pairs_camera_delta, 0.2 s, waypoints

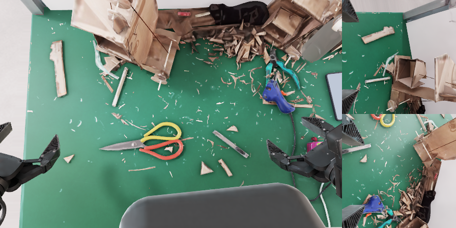R 276 35 690, -36 -44 82, 85 -52 10, 99. L -308 30 656, 19 -63 75, 97 25 -3, 108. Camera 870, 0 -20 -98

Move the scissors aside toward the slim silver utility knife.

R: position x=-37 y=+4 z=+10 rotation rx=-2.3 ry=+0.4 rz=-6.7 grip=-4
